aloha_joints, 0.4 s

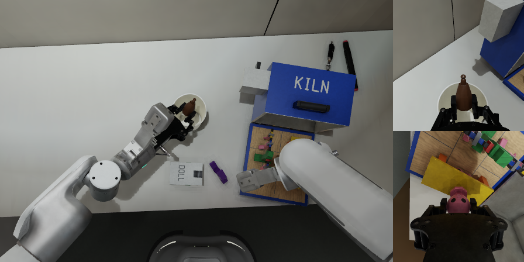R joints 101 23 -129 -69 13 27 63, 521 -245 113, 13 -32 -94, 93 36 0, 37. L joints -64 28 86 -63 -68 4 -5, 634 46 135, 68 -60 -42, -66 -75 0, 23. Camera 444 10 866, 19 1 -98, 1 -100 -1
[-1.109, 0.493, 1.494, -1.101, -1.192, 0.076, -0.082, 0.33, 1.760, 0.394, -2.257, -1.210, 0.228, 0.463, 1.105, 0.53]

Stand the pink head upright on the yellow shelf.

[-1.109, 0.493, 1.493, -1.101, -1.192, 0.076, -0.082, 0.62, 1.750, 0.406, -2.258, -1.247, 0.218, 0.516, 1.058, 0.33]
